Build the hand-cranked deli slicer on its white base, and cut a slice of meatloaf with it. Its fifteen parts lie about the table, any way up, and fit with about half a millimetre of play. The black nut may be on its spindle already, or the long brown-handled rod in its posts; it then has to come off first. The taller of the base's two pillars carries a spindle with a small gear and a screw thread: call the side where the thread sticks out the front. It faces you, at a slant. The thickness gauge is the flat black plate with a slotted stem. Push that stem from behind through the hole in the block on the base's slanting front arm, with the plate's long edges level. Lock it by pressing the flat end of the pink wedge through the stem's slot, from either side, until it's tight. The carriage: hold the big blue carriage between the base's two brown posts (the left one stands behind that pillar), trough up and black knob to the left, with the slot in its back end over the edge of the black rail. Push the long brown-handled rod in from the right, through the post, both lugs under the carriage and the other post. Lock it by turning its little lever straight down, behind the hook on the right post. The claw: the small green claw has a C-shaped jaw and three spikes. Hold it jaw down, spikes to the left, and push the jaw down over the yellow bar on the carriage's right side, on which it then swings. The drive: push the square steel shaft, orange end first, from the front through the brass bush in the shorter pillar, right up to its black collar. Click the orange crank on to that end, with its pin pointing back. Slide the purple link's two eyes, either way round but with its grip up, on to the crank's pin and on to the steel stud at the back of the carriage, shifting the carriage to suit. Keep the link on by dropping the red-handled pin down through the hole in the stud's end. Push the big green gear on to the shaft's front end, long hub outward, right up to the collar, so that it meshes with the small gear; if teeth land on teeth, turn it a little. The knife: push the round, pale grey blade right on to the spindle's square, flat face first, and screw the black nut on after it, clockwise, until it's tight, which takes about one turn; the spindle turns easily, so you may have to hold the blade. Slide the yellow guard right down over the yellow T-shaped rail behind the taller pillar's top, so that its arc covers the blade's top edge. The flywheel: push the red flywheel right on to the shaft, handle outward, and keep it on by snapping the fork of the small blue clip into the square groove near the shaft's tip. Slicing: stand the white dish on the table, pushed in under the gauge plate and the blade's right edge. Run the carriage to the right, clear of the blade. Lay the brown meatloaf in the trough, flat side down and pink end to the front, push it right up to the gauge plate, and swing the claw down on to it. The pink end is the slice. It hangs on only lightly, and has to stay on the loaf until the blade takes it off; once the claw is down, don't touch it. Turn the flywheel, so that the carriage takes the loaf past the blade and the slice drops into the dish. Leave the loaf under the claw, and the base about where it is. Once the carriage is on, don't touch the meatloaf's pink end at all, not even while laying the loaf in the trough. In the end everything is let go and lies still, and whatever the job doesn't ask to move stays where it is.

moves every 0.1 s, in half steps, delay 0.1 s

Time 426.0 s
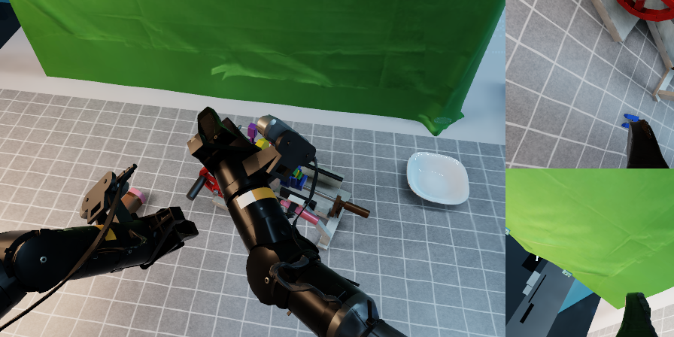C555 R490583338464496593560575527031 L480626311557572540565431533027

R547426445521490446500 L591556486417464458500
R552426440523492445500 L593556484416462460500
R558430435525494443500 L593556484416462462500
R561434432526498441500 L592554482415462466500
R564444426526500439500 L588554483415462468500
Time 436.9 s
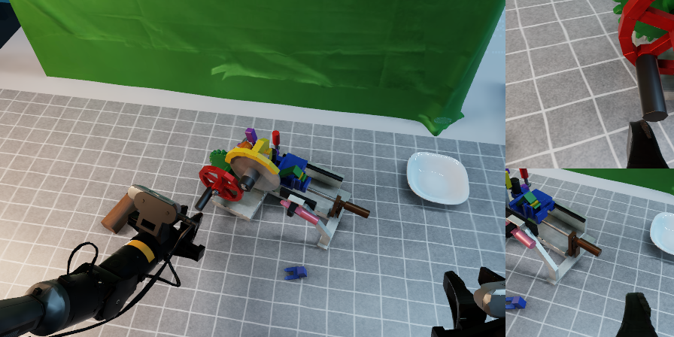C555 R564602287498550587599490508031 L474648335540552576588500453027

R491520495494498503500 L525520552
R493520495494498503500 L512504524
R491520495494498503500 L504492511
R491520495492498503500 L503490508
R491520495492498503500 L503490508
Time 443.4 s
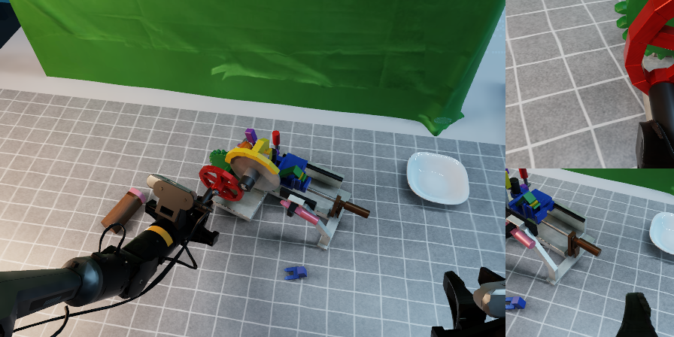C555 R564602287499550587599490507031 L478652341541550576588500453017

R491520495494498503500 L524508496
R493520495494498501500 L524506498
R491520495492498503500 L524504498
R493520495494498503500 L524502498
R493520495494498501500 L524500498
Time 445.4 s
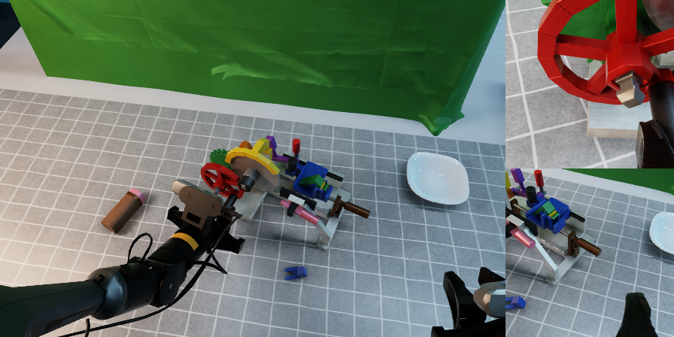C555 R564602287499550587599490507031 L490649336540552576589499454017

R491518495494498503500 L514472500
R491520495492498503500 L512470500
R491520495492496503500 L511470502
R491520495494498503500 L511468502
R491518495494496503500 L509468503
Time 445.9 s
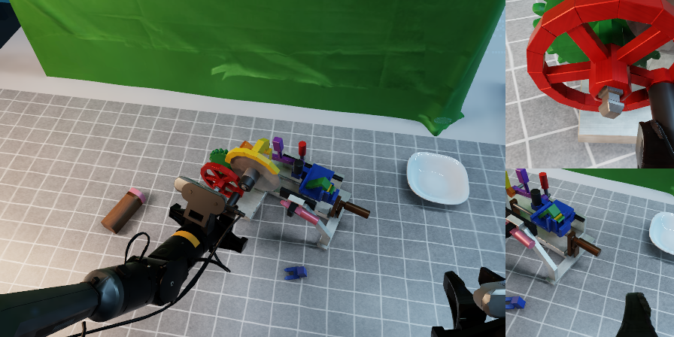C555 R564602287498550587599490507031 L491646335540552575588500453017

R491520495494498503500 L505468505
R491520495494496501500 L505470505
R491520495492498503500 L503472506
R491520495494498501500 L501474508
R491518495494498503500 L501478508
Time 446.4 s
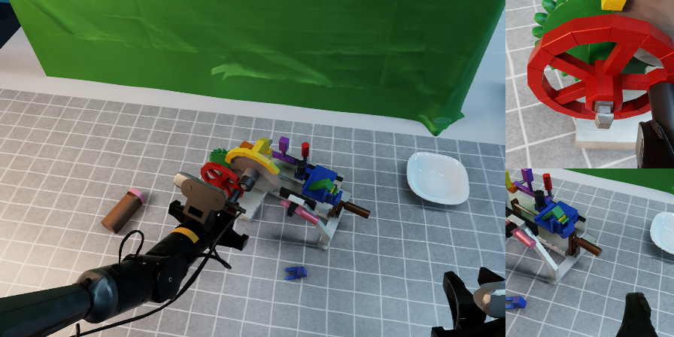C555 R564602287498550587599490507031 L491643335541552575588500452017

R491520495494498503500 L501484506
R491520495494498503500 L503486506
R491520495492498503500 L503486506
R491520495494498503500 L503486506
R491520495494498501500 L503488506
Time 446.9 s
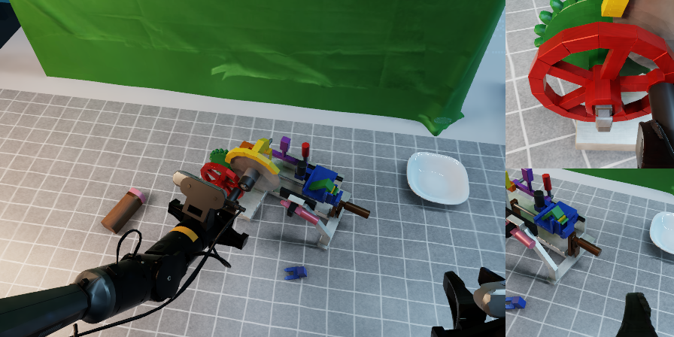C555 R564602287499550587599490507031 L491642335541552575588499452017

R491520495494498503500 L503488506
R493520495494498503500 L503488506
R493520495494498503500 L503488506
R491520495494496501500 L503488506
R491518495494496501500 L503488506
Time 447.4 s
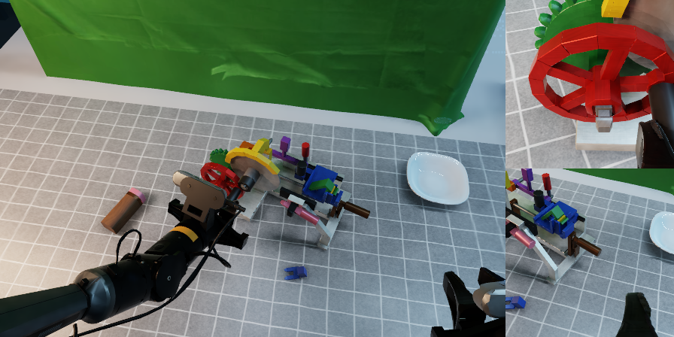C555 R564602287499550587599490507031 L491642335541552575588499452017

R491518495494498503500 L503488506
R491520495494498503500 L503488506
R491520495492498503500 L503490506
R493518495494498503500 L503492504
R493518495494498503500 L503492504
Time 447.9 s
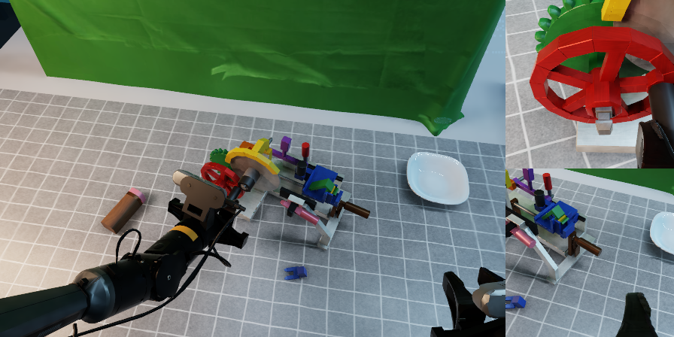C555 R564602287499550587599490507031 L491642335541552575588500452017

R491520495492498503500 L503492504
R491518495494498503500 L501492504
R491518495494498503500 L503492504
R491518495494498503500 L503492504
R493518495494498503500 L503492504
R493520495494498503500 L501494506
R491518495494498503500 L501494506
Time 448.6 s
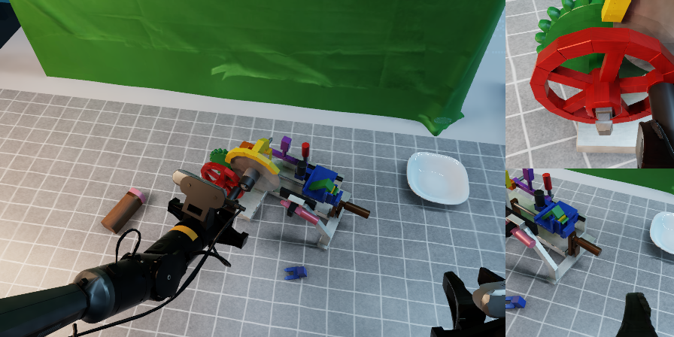C555 R564602287499550587599490507031 L491641335541552575588500452017

R491518495494498503500 L501492504
R491518495494498503500 L503492504
R491520495492498503500 L503494504
R493518495494498503500 L503494504
R493518495494498503500 L500496502500500500514
R491520495492498503500 L500500500500500500514
R491518495494498503500 L498504498500500500509
R491518495494498503500 L495514495
R491518495494498503500 L481500471
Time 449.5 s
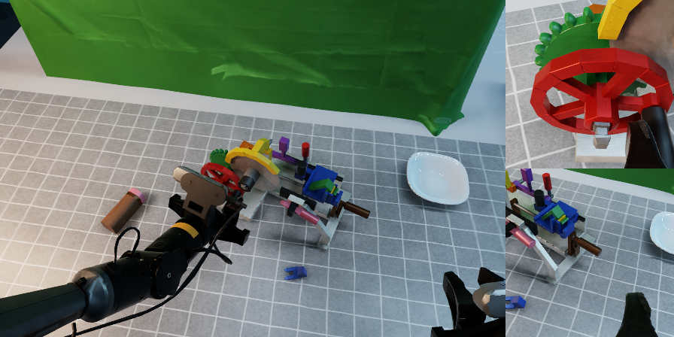C555 R564602287499550587599490507031 L492639336542550576588500452029

R491518495494498503500 L466486445494498503500
R491518495494498503500 L466496431478492490500
R493518495494498503500 L473516426459486477500
R491518495494498503500 L493548438440476460500
R491518495494498503500 L511564447428472450500
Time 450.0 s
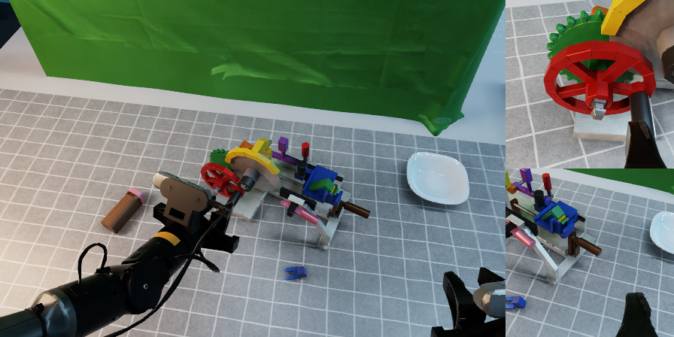C555 R564602287499550587599490507031 L488633328542551575589490456029

R491518495494498503500 L523570457421466445500
R493518495494498501500 L530568464419464443500
R491518495494498501500 L533566470417462445500
R491518495494498503500 L533564470418460447500
R491518495494498503500 L537558467416458450500
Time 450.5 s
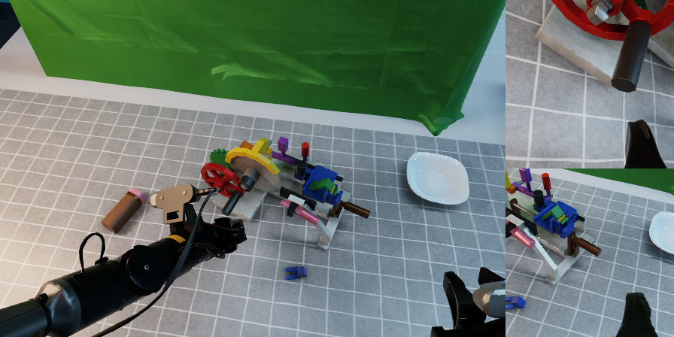C555 R564602287499550587599490507031 L494642322551566555580440498029

R491518495494496503500 L537554465414458452500
R491520495492498503500 L536548463413458454500
R491520495494496503500 L536546461413460456500
R491518495494498503500 L538538459412458459500
R493518495494498501500 L538534459410458459500
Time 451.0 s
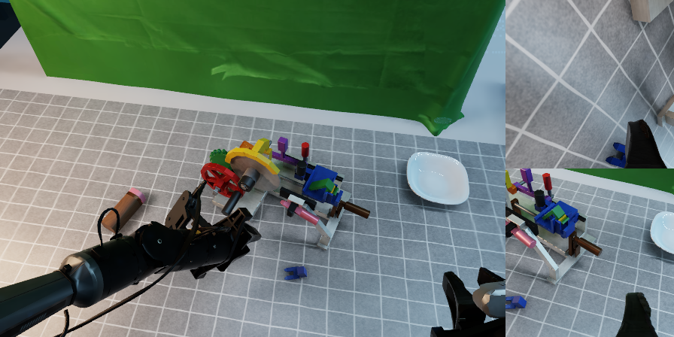C555 R564602287498550587599490507031 L501647318560571537554430548029

R491520495494498503500 L539526457408458461500
R491518495494498503500 L539520457406460464500
R491518495494498503500 L537514457409462467500
R491518495494498503500 L534510460412466471500
R491518495494498501500 L530508464421470475500
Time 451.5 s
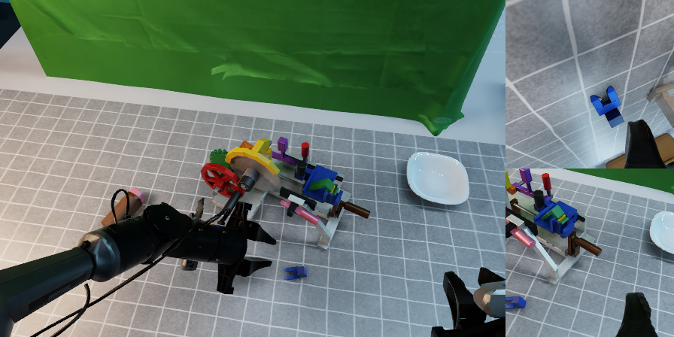C555 R564602287499550587599490507031 L509647313571569516518460590029

R491518495494498501500 L527506467428476480500
R491518495494498501500 L528514473443482486500
R493518495494498503500 L530524476454488490500
R491520495492496503500 L521524480468492493500
R491520495492496503500 L511522482479496498500
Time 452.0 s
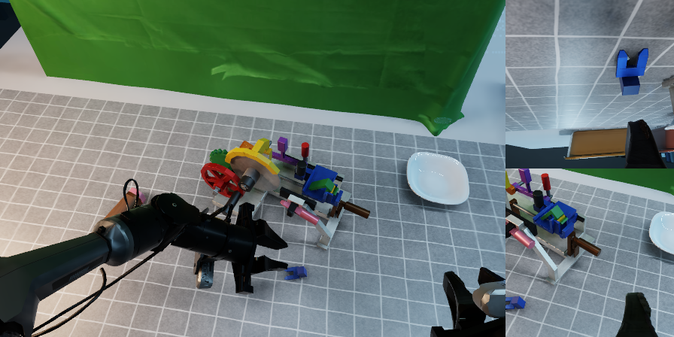C555 R564602287499550587599490507031 L515647311577563504501492600029

R491518495494496503500 L504518479484500499500
R491518495494498503500 L502516479486500498500
R491518495494498503500 L502516479486502500500
R491518495494498503500 L503518481486502500500
R493518495494498501500 L502518479488502500500
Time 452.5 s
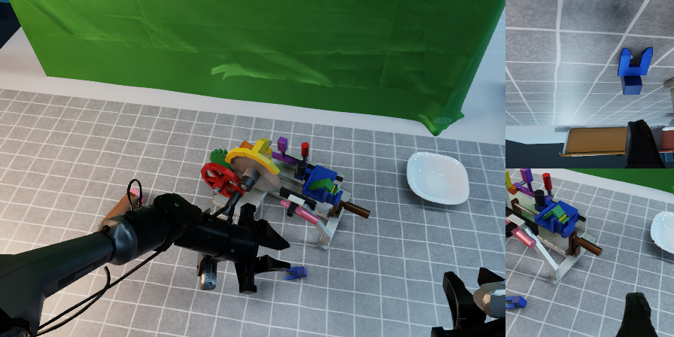C555 R564602287498550587599490507031 L516647311578563504499494600029

R493518495494498501500 L501518480488502500500
R491518495494498503500 L501520480488502500500
R491518495494498503500 L501520480488502500500
R491518495494498503500 L500520478488502500500
R491518495494498503500 L500520478488502500500
R491518495494498503500 L500520478488502500500
